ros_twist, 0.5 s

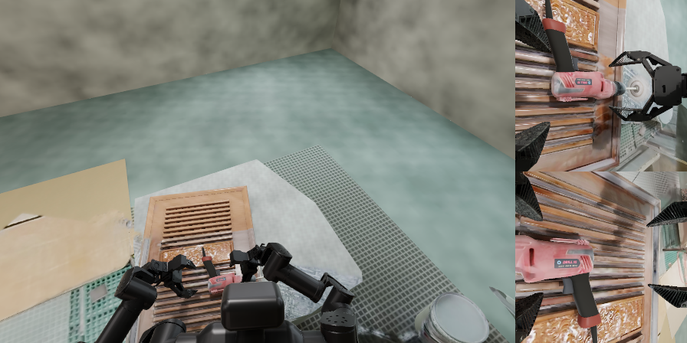R 349 107 195, -13 63 -76, 98 19 0, 94. L 322 235 254, 13 -62 -77, -98 -20 -1, 95. Camera -106 -18 1414, 68 -1 -73, -2 -100 0

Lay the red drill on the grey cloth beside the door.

right_twist: {linear: {x: -0.001, y: 0.002, z: -0.001}, angular: {x: 0.00, y: 0.00, z: 0.00}}
right_gripper: {position: 0.094}
left_twist: {linear: {x: 0.001, y: 0.001, z: 0.000}, angular: {x: 0.00, y: 0.00, z: 0.00}}
left_gripper: {position: 0.094}
